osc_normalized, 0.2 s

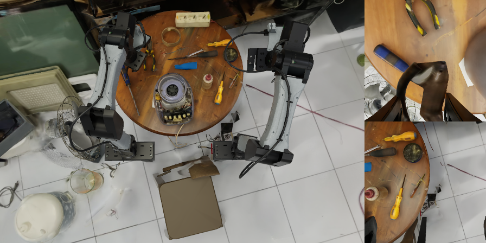R 279 -270 303, 47 2 -88, 2 -100 -1, 98. L 318 185 189, 14 -2 -99, -48 -87 -5, 40. Camera -89 2 1104, 19 0 -98, -1 -100 0

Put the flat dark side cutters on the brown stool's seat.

[0.000, 0.000, 0.000, 0.000, 0.000, 0.000, -1.00, -0.253, -0.146, 0.176, 0.014, -0.101, -0.305, 0.46]
